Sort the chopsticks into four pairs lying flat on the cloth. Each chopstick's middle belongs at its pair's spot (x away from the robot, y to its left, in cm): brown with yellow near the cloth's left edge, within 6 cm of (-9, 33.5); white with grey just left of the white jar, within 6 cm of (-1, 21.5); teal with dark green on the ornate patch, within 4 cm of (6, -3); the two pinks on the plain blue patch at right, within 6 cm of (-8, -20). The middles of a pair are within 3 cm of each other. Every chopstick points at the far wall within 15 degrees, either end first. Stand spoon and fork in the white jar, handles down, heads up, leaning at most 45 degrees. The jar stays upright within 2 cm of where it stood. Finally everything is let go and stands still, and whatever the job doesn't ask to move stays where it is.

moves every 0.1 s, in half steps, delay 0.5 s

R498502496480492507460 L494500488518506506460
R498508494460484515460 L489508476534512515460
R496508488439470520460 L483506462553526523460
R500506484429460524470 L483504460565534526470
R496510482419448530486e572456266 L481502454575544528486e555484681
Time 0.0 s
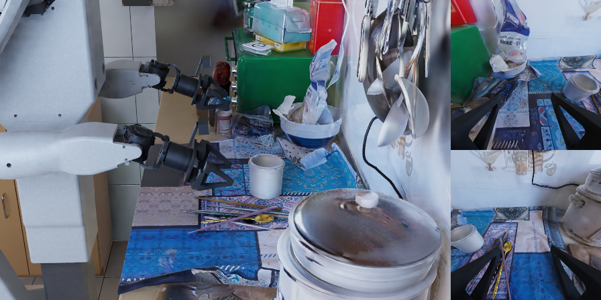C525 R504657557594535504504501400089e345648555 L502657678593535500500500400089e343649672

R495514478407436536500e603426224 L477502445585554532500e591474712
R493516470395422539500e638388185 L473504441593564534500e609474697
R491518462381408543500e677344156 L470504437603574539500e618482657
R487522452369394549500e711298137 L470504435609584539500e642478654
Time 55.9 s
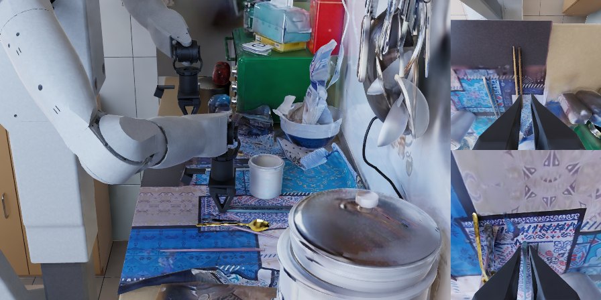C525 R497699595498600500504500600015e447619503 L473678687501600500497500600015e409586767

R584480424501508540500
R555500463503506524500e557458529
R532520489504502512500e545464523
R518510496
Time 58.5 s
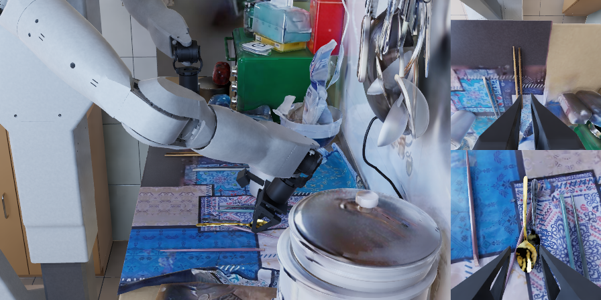C525 R518700573450587507514499599050e465607511 L473678687501600500497500600015e409586767

R500502500500500500466
R500502500500500500466
R500500498500500500466
R498484500
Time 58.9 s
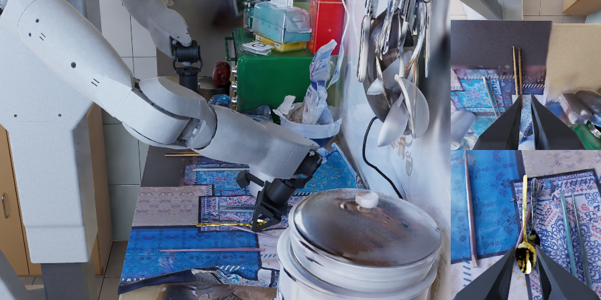C525 R518700573450586507513500599035e465606511 L473678687501600500497500600015e409586767

R500468500
R502454500
R506448494
R506466490
R504486492
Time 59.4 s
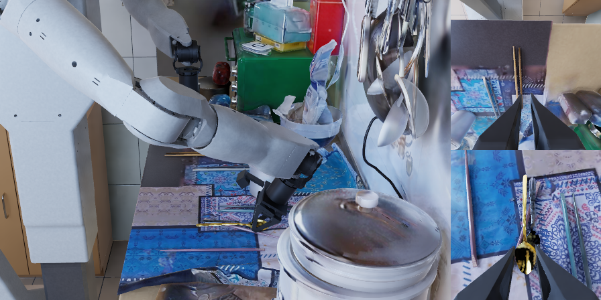C525 R518700573450587507513500599035e466605511 L473678687501600500497500600015e409586767

R500498496
hold
hold
hold
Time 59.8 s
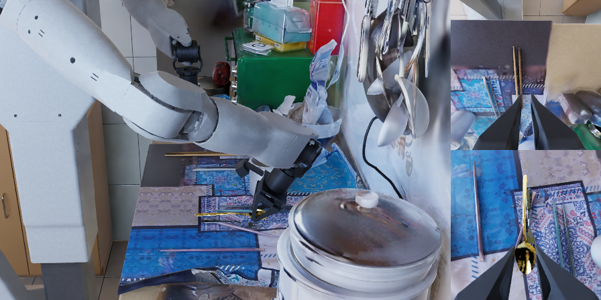C525 R518692574451587507512499599035e466603509 L473678687501600500497500600015e409586767

hold
hold
hold
hold
R500478508498496484490
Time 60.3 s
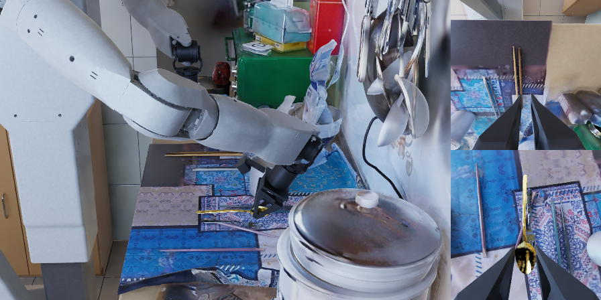C525 R518692574451587507513499599035e466602508 L473678687501600500497500600015e409586767

R502458516497492468490
R499428528497486452490
R501412530497484442490
R499402536500480436490
R497402536502480436490
R495408538504482438490
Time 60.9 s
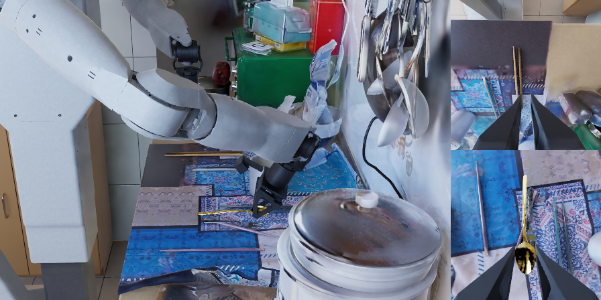C525 R518689575460591504510500599035e464600504 L473678687501600500497500600015e409586767

R495410540506482438490
R497410542508480436490
R495412544510480438490
R491418548512482440490
